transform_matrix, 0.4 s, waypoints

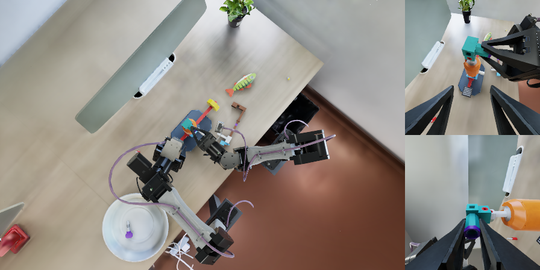R 341 -12 256, 100 -5 1, 1 -4 -100, 22. L 349 75 257, 19 -74 -64, -97 -26 1, 59. Camera 240 50 1176, 7 -7 -100, -75 -66 0
right matrix: -0.049 0.010 0.999 0.341 -0.998 -0.043 -0.049 -0.012 0.042 -0.999 0.012 0.256; gripper: 0.022
left matrix: 0.170 -0.967 0.191 0.349 -0.621 -0.255 -0.741 0.075 0.766 0.008 -0.643 0.257; gripper: 0.059

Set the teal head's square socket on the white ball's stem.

right matrix: -0.054 -0.030 0.998 0.340 -0.995 -0.085 -0.056 -0.012 0.087 -0.996 -0.025 0.243; gripper: 0.000
left matrix: 0.168 -0.967 0.192 0.350 -0.622 -0.255 -0.741 0.075 0.765 0.006 -0.644 0.257; gripper: 0.060
